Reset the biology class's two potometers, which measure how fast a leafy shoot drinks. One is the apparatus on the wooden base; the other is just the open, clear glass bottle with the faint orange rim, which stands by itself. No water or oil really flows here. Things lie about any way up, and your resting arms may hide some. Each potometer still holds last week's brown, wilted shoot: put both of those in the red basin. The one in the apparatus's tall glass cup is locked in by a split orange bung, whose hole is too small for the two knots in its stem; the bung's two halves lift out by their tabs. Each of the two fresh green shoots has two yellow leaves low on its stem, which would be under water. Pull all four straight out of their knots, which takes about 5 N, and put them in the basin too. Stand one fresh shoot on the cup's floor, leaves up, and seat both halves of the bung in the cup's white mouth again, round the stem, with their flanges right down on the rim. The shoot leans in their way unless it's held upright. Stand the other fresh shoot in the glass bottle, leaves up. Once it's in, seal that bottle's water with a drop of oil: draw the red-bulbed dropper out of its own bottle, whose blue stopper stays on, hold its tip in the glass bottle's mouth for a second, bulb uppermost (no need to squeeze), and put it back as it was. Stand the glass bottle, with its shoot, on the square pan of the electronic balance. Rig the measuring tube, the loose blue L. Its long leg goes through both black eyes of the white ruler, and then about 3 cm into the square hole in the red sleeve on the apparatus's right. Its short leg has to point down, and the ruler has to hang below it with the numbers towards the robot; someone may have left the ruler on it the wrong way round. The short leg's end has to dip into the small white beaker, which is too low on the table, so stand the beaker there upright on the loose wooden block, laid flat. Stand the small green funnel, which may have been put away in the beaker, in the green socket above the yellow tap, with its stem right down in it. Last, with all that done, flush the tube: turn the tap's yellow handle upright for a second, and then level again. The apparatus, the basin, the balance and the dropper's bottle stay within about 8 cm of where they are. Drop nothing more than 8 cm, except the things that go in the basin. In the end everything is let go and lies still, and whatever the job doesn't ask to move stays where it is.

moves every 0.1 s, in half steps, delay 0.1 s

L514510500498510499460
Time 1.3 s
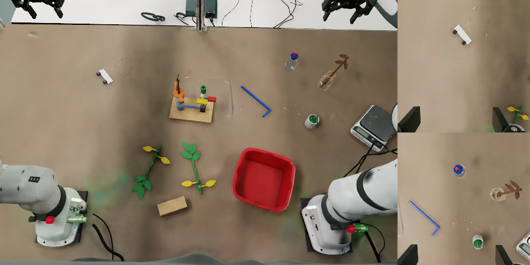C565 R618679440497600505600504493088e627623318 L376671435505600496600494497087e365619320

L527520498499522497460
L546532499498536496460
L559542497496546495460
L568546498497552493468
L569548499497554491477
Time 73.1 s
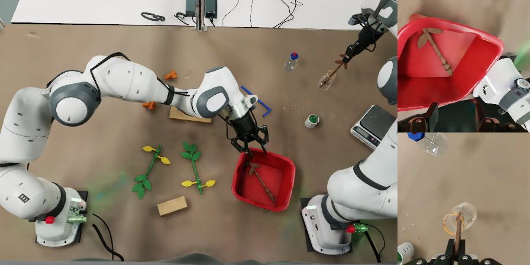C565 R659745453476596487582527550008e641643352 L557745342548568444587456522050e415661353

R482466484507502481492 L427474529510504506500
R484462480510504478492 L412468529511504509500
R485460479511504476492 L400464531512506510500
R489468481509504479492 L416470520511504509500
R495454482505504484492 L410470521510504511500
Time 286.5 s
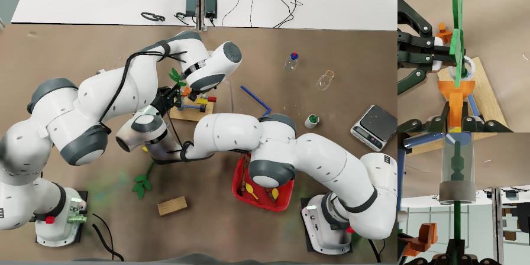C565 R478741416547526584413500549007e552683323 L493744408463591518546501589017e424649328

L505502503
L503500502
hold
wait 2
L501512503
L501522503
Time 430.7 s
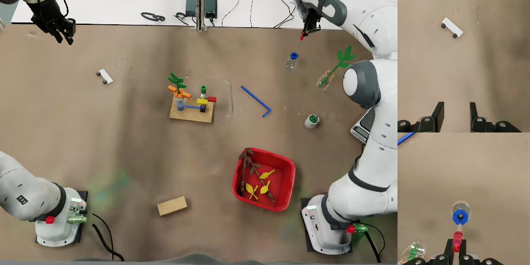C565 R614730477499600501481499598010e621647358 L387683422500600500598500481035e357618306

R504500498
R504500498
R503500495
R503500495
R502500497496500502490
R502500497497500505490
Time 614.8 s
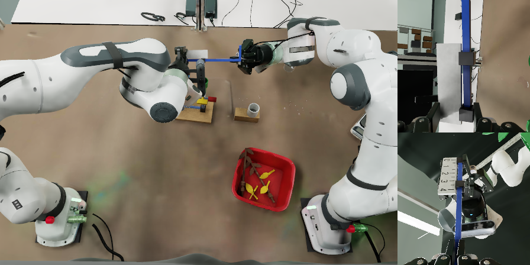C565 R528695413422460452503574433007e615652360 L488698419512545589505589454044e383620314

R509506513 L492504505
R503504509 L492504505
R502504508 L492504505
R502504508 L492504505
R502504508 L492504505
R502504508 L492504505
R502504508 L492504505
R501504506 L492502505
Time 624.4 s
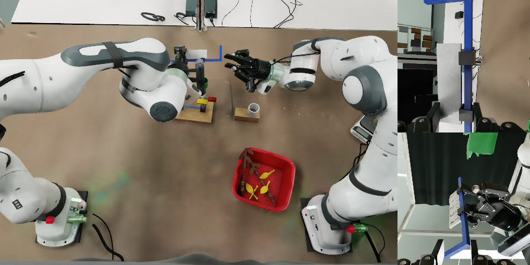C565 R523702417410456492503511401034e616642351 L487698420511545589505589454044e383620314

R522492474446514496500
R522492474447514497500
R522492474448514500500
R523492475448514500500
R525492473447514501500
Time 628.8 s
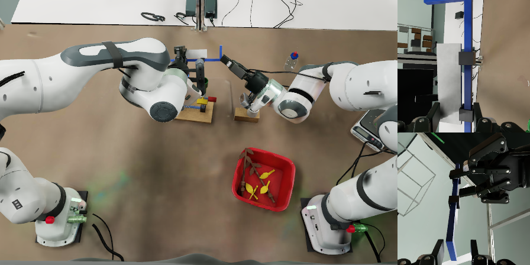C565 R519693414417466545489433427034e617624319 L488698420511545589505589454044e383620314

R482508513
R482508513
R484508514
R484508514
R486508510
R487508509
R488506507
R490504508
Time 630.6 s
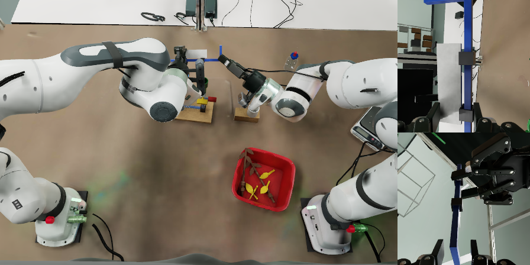C565 R517694416417465544489432427034e616625322 L487698420511545589505589454044e383620314

hold
hold
hold
hold
hold
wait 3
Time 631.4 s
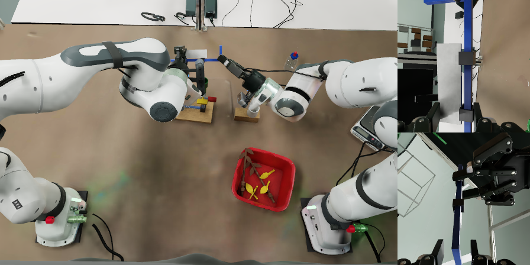C565 R517695416417465544489432427034e616625322 L487698420511545589505589454044e383620314

hold
hold
hold
R501500498500500500466
R501500498500500500466
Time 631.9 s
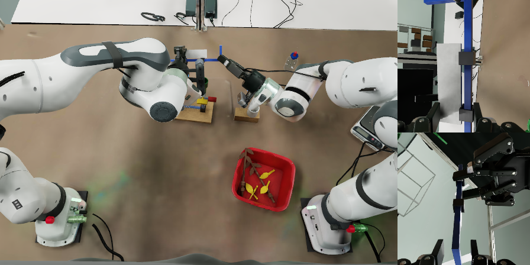C565 R517695416417465544489433427032e616625322 L487698420511545589505589454044e383620314

R501500498500500500470
R501500498500500500479
R501500498500500500489
R501500498500500500492
R501500498500500500492
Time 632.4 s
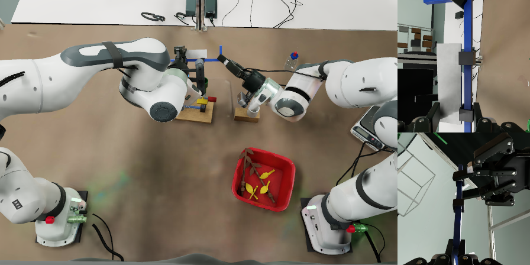C565 R517695416417465544489433427008e616625322 L487698420511545589505589454044e383620314

R501500498500500500492
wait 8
L500500500500500500524
L500500500500500500524
L500500500500500500524
L500500500500500500517
L500502500500500500509
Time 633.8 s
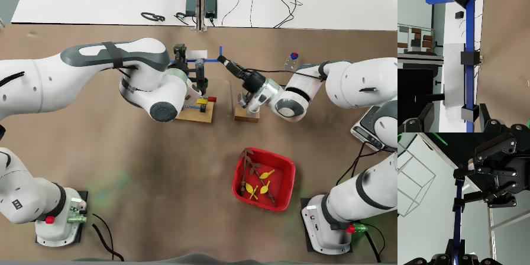C565 R517695416417466545489433427008e616625322 L487698420511545589505589454063e383620314

R500496500 L500502500
R500496500
R500496500
R500496500
R500496500
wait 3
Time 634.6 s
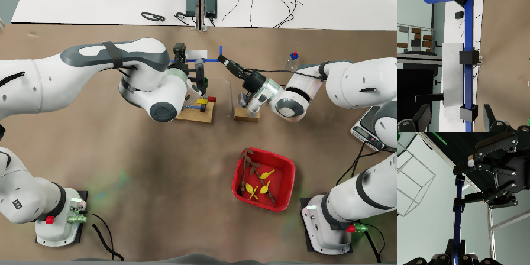C565 R517695416417466544489433427008e616625322 L487698420511545589505589454068e383620314

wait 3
L502496494
L500494488
L499490480
L496488476
R507504507510500499492 L494486472
R516508512522498500492 L494486472
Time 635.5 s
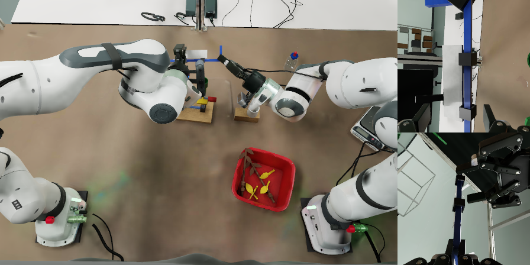C565 R517694416417465544489433427008e616625322 L488698418512545589505589454068e382620313

R525516521537496498492 L493486474
R534528529545494496492 L493486474
R536536540551494495492 L493490474
R533538545553494496492 L494494472
R528538544554492497492 L496498473
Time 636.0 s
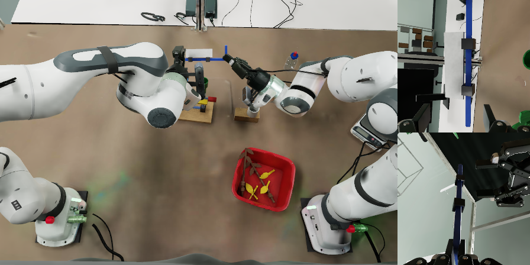C565 R522695417416458535488452413008e616628330 L487695414512544589507589455068e380619311

R528538542557492496492 L496500473501500503500
R527538539557492496492 L497500475
R528540537557492496492 L497500475503500502500
R529540533557490496492 L497498475
R530540531557490496492 L497498475
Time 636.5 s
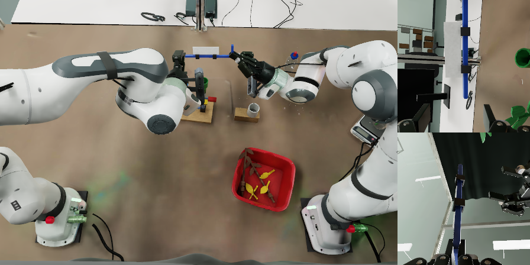C565 R528699423414452517489486402008e617637345 L487696410512544589505589455068e379619309

R532542528555490495492 L500504478504500500500
R533542526555490495492 L501510484
R534544522556488494492 L504516486507500500500
R535544520556488494492 L506518490509502501500
R534544517556488494492 L511520490509502501500
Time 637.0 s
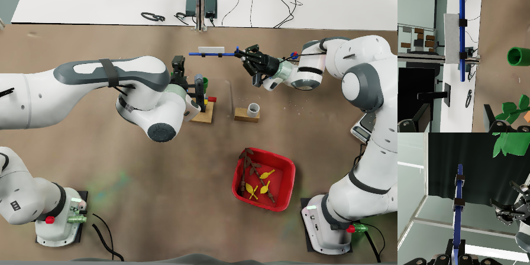C565 R534703427412453498492520402008e618645355 L487698406511542590506590457068e379619308

R535546515556488494492 L514524493509502501500
R536546511556486494492 L518526495509502501500
R537548509556486494492 L520528494508502503500
R538548508556486494492 L520530494508502503500
R541550507556486494492 L523534494509502501500
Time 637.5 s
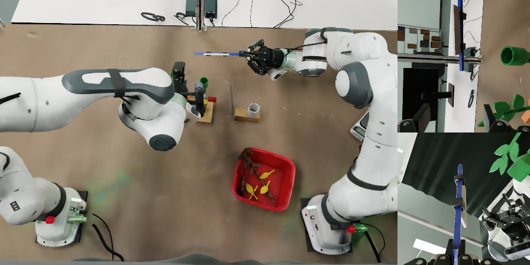C565 R539707429410462480496553415008e618651361 L487701404511539592505592461068e381619309

R533544504541488495492 L521526497507502500500
R531542503537488495492 L519526496507502500500
R529542500534488496492 L518524497506502502500
R530542498534488496492 L518522497506502502500
R525536497524490496492 L518518497
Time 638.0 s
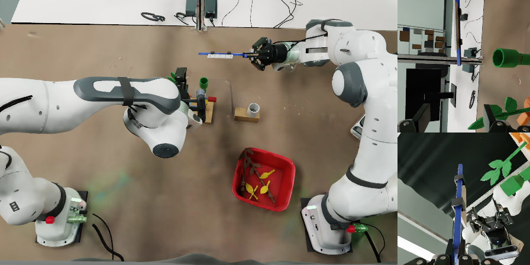C565 R542710431410471468500574432008e619655364 L488706403511535593504593464068e384620310

R525536497524490496492 L518518497
R527538496525490495492 L518518497504504500500
R528538494528490494492 L518520497507504500500
R528538494528490494492 L518520497507502500500
R525534495520492494492 L517516499
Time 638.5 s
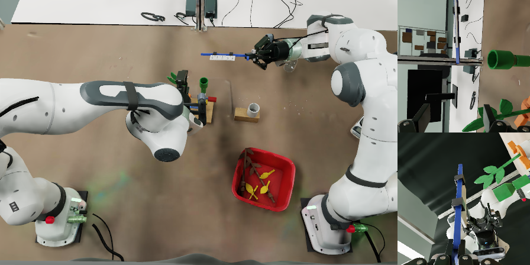C565 R545712431410478462503583445008e619657364 L489708402511533594504594466068e385621311

R519532496510492495492 L517512499
R516530494505492496492 L516506501
R513530494503492495492 L515504503
R513530494503492495492 L515504503
R513528494502492497492 L515504503
R513528494502492497492 L515504503
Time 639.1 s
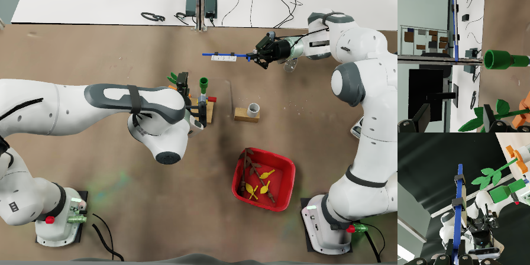C565 R546712431410481461503586450008e619657365 L489710401511532594504594467068e387621312

R513528494502492497492 L515504503
R514528493502492497492 L515504503
R514528493502492497492 L512502503
R514528493500492496492 L511500505
R514528493500494496492 L508498505
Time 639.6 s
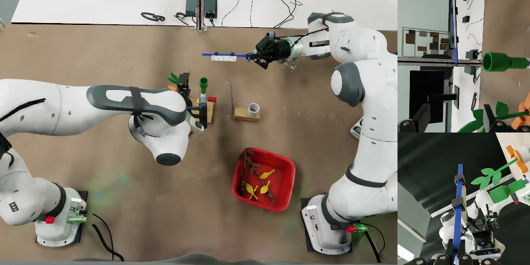C565 R546713431410481461503587450008e619657365 L490710401512532594504595468068e387621312

R513526494500494496492 L507498504
R513526494500494496492 L507498504
R513526494500494496492 L507498504
R513526494500494496492 L507498504
R513526494500494496492 L507498504
R510524495502494497492 L507498504
R508516495 L505498503
R504510498 L502500504
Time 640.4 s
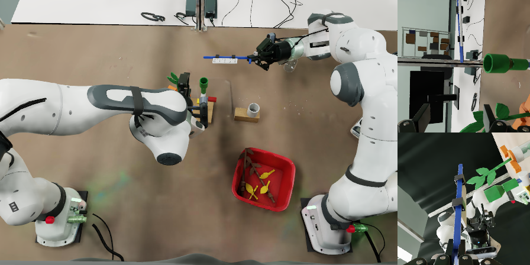C565 R547715430410482459506586450008e619658365 L491710401512531594504595468068e388621313

R501504498
hold
hold
R509508497516496498492 L503510499502502501500
R518516495534494496492 L505520496503502502500
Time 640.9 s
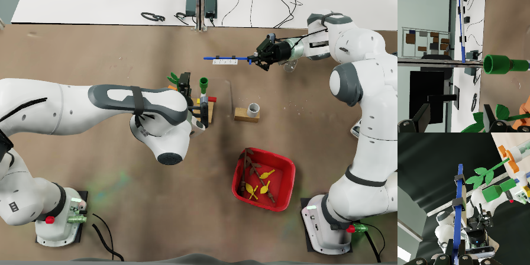C565 R547716430411483458506587451008e619659366 L491710401512531594504595468068e388622313

R522520495545494493492 L507530493506500502500
R525522495549494494492 L508536488506500502500
R525522495552494493492 L509538487507500500500
R523522494555496492492 L511538486507502500500
R522520492556496491492 L511536486507502500500
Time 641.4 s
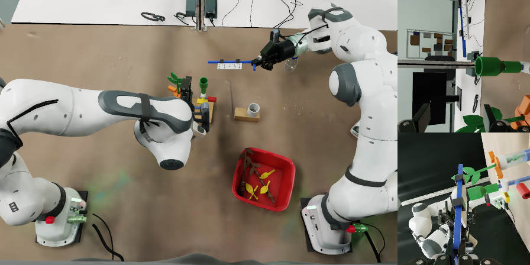C565 R553721428413498451510597477008e619658365 L492715400512528595503596472068e392623315

R520518491556498491492 L511536486509500501500
R518516487558498492492 L509534487509500501500
R518516483558498492492 L511534486509500501500
R520518477556498494492 L513534487507500500500
R520518472555500492492 L512534489507500500500
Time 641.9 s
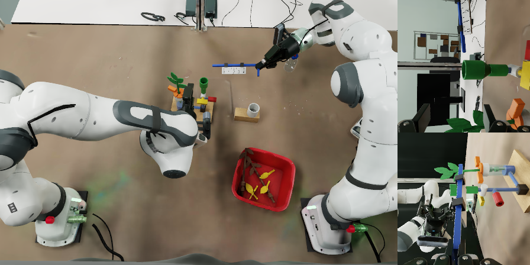C565 R557725428416517449514598510008e618654362 L494721398513523596502597477068e397626317

R521518468554500494492 L512534489507500500500
R521516464554500494492 L512536489508500503500
R522516459555500495492 L510536488508500503500
R521516456556498494492 L510536488508500503500
R521516452556498494492 L512536489509500501500
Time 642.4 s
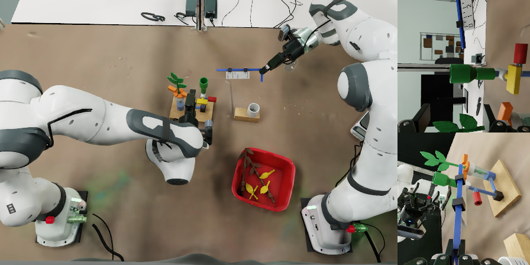C565 R562730425419539456517587546008e617644353 L496728396513518598501598482068e404630320

R522514450556498494492 L512536489509500501500
R522514447554498494492 L512536489507500500500
R521514445554498494492 L512536489506500502500
R522516443554498494492 L509534489508500503500
R522516440554498494492 L509534489509500501500
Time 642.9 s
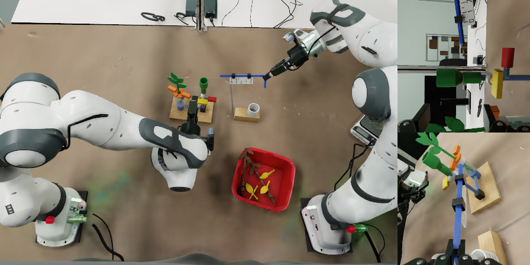C565 R565734421423554467518568571008e618634342 L497734394513514598501599486068e410634322

R523516439554496494492 L509534489509500501500
R524514437554496494492 L511536490509500501500
R524514437554496494492 L510536492508500503500
R524514437554496494492 L509536494508500503500
R522512436554496494492 L508532495508500503500
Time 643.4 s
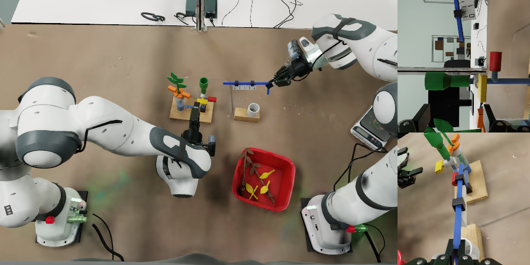C565 R569739414427566485515538591008e622626326 L499741391514508599501600491068e417640323

R519512436554496494492 L507528497508500503500
R513518439553498496492 L507524497508498503500
R510524444550500496492 L507522497508498503500
R503532454534502498492 L507520497506500502500
R499532464523502498492 L504518498506500502500
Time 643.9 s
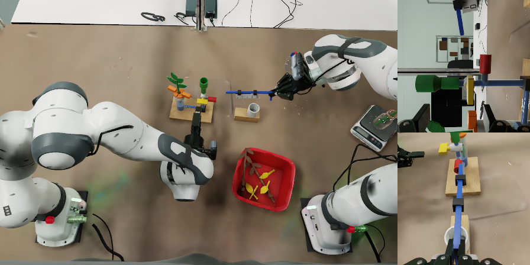C565 R572743408429571501512510599008e627622314 L500745390513505599500600495068e421645324

R498530477513504499492 L503514499
R497524486508504498492 L500510500
R498522492506504499492 L502508501
R499524494506504499492 L500506500504500500500
R498526496504506498492 L500506500
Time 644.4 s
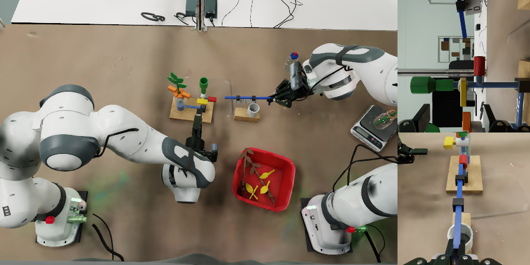C565 R571747404429570506510502599008e627621312 L502749389514503599500600497068e424648324

R498528496504506498492 L500508500
R496528495504506498492 L500508500505500503500
R498524496504506498492 L499506502
R500518496502506497492
R502512497502504497492
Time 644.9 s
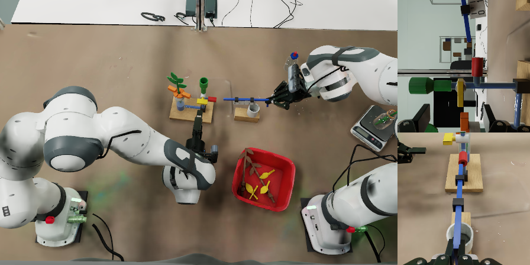C565 R570750404429570507511501599008e626622314 L502750388514502599500600498068e425649324

R504508498504504498492
R503506499504506498492
R503506499504506498492
R503506499503506499492
R504506498
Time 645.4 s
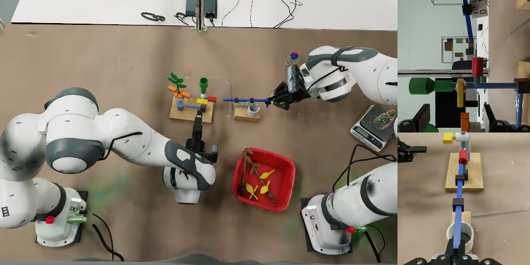C565 R570751404429570507511501599008e625622315 L502750389514501599499600499068e426650323

R504506498
R504506498
R504506498
R504506498
R503508495
R503506495
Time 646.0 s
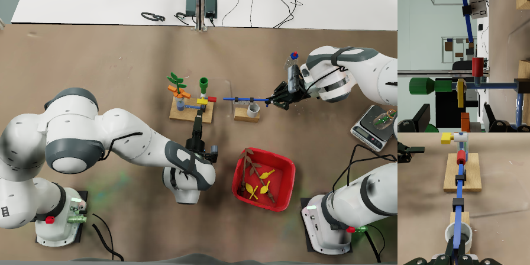C565 R570751404429570508512501599008e625622315 L502750389514501599499600500068e426650323

R503502495
hold
hold
hold
hold
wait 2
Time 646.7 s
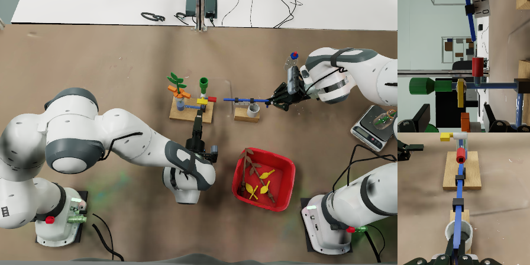C565 R570752404430571509513500599008e625622315 L502750389514501599499600500068e426650323

hold
R501496498
R501496498
R493496500501498498492
R487496501500498496492
R486496503
R483496504
R482496505
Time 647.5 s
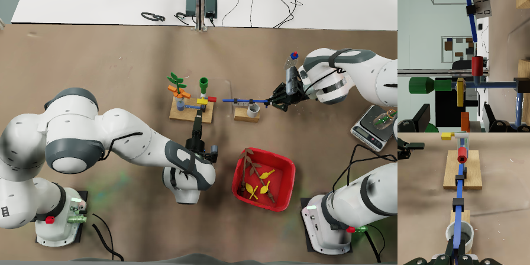C565 R569753404431572509512499599008e625622314 L502750389514501599499600499068e426650323

R484496506
R480496509
R477496509
R479496510
R481496511
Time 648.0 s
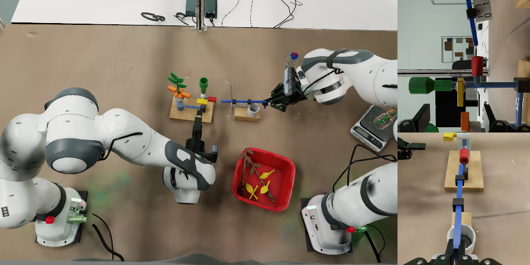C565 R567753403431572509511499599008e624622314 L502750389514501599499600499068e426650323

R485496512
R488498511
R490498512
R491498511
R491498511
R491498511
R491498511
R491498511
R491500511
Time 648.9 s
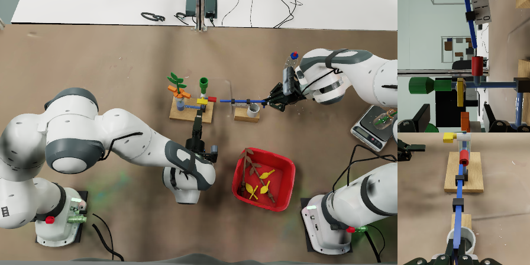C565 R566752403431572509511499599008e624622314 L502750389513501599499600499068e426650323

R493502507
R498504506
R502506504
R503508502
R503508502
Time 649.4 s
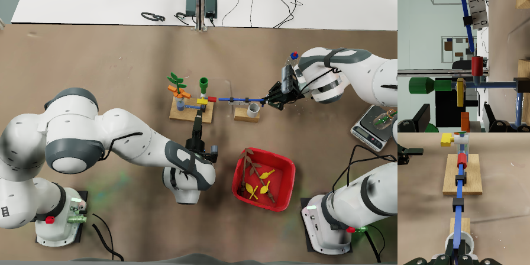C565 R565751404431572509512499599008e624622314 L502750389514501599499600499068e426650323

R503508502
R503506502
R503506502
R502506504
R502504504
R502504504
R502504501
R502504501
R502504501
R502504501
R502504501
R502504501
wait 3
